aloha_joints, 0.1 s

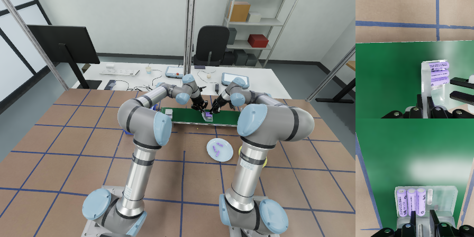R joints 85 -60 87 -115 -67 85, 675 -197 125, 1 40 -92, -100 2 0, 21. L joints -110 -134 -65 -61 66 -21, 671 -128 134, -1 -43 -90, -2 -90 43, 9. Camera -115 29 936, 66 3 -75, 6 -100 2
[-1.917, -2.330, -1.140, -1.073, 1.151, -0.361, 0.10, 1.476, -1.055, 1.518, -2.014, -1.176, 1.486, 0.24]

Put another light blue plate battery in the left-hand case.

[-1.917, -2.330, -1.140, -1.073, 1.151, -0.361, 0.00, 1.481, -1.094, 1.587, -2.046, -1.221, 1.551, 0.25]
